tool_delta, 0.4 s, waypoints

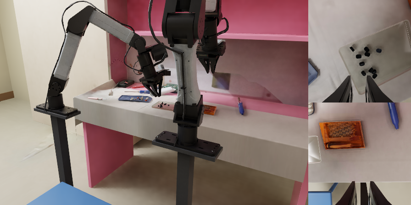R 214 176 929, 17 95 27, 86 -1 -51, 18. L 14 317 1083, 33 94 4, 66 -20 -72, 19. Camera 373, 0 31 95, 100 0 0

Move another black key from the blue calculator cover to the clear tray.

R500500501500500501499 L509423454519479521492
